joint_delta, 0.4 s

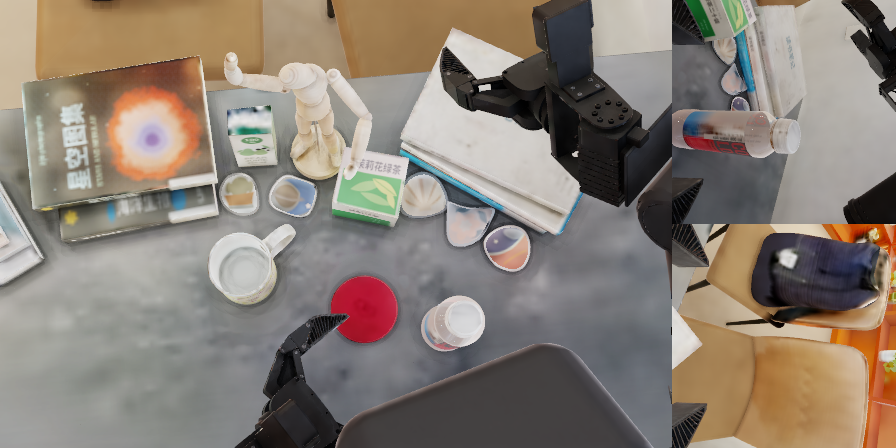R joints -1 -17 -8 -142 -48 82 -24, 483 -214 208, 80 14 -58, 16 -99 -1, 108. L joints 47 42 -18 -139 -1 5 -26, 174 -8 136, 36 -87 -34, -92 -38 0, 108. Camera 156 57 1089, 18 -5 -98, -28 -96 0

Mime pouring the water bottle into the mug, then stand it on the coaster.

L486496476524483485495500
